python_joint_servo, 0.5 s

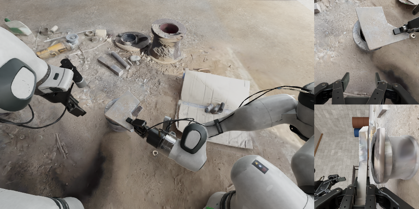R joints 123 -79 -123 -153 131 132 -148, 350 80 135, 56 83 0, 1 -1 -100, 21. L joints -12 -38 13 -166 -4 137 52, 354 265 239, 15 -19 -97, -79 -62 0, 62. Camera -5 -1 769, 58 -6 -81, -4 -100 5
right.servo_j([2.154, -1.386, -2.153, -2.664, 2.279, 2.307, -2.577])
right.gripper.move(0.021)
left.servo_j([-0.214, -0.671, 0.220, -2.892, -0.064, 2.389, 0.909])
left.gripper.move(0.062)

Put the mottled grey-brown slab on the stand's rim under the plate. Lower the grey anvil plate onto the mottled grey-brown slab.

right.servo_j([2.293, -1.354, -2.183, -2.647, 2.290, 2.211, -2.558])
right.gripper.move(0.000)
